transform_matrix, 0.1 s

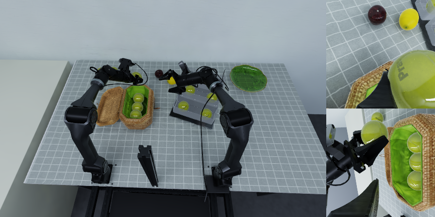R 401 -13 241, 16 84 -51, -11 -50 -86, 91. L 474 157 193, 47 -51 -72, -51 -82 25, 60. Camera -166 -21 934, 52 2 -86, 3 -100 -1
right matrix: 0.981 -0.112 0.156 0.401 -0.191 -0.502 0.844 -0.013 -0.016 -0.858 -0.514 0.241; gripper: 0.091
left matrix: 0.722 -0.509 0.469 0.474 -0.248 -0.823 -0.512 0.157 0.646 0.253 -0.720 0.193; gripper: 0.060

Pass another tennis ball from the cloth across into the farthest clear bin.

right matrix: 0.982 -0.110 0.151 0.403 -0.186 -0.496 0.848 -0.014 -0.018 -0.861 -0.508 0.242; gripper: 0.092
left matrix: 0.562 -0.716 0.414 0.433 -0.294 -0.641 -0.709 0.076 0.773 0.277 -0.571 0.204; gripper: 0.030
